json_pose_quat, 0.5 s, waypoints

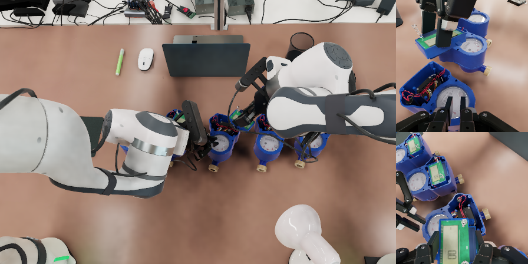R 419 -64 196, 8 46 -88, 80 -56 -22, 52. L 356 18 151, 20 -69 -70, -96 -29 1, 13. Camera 10 8 957, 42 7 -90, 5 -100 -5
{"right": {"position": [0.419, -0.064, 0.196], "rotation": [0.196, -0.871, -0.426, -0.143], "gripper": 0.052}, "left": {"position": [0.356, 0.018, 0.151], "rotation": [0.238, 0.740, -0.548, 0.309], "gripper": 0.013}}

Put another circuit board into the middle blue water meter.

{"right": {"position": [0.421, -0.074, 0.188], "rotation": [0.113, -0.792, -0.579, -0.154], "gripper": 0.012}, "left": {"position": [0.366, 0.009, 0.120], "rotation": [0.225, 0.745, -0.549, 0.305], "gripper": 0.004}}
